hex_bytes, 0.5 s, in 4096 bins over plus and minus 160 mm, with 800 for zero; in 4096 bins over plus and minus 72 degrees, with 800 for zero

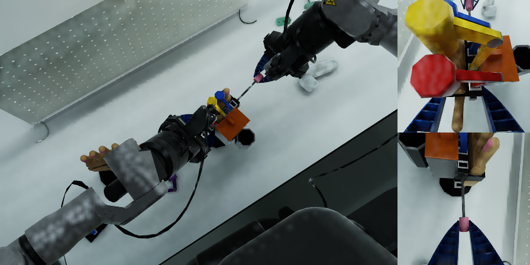R 156 903 326, -49 84 -25, -70 -21 68, 15. L 8 906 195, 44 75 49, 72 3 -70, 54. Camera 1055, 0 98 20, 100 0 0

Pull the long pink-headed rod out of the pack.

74D8137B98017FC7FDFFF7FA7FF8008008008008E7
